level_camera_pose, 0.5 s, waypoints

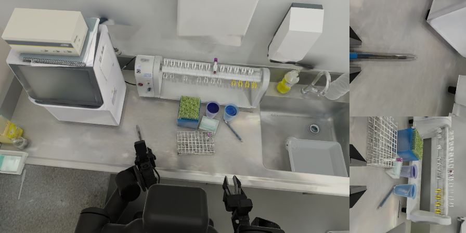R 247 1045 173, -7 27 96, 100 0 7, 29. L -137 1139 321, -20 70 68, 96 0 29, 31. Camera 1159, 1 91 41, 100 -1 0
R562761293493527596600500507029 L466785330480570568596500529031

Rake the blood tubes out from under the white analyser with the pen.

R562761293493528596600500507030 L465786331480571568596500529030
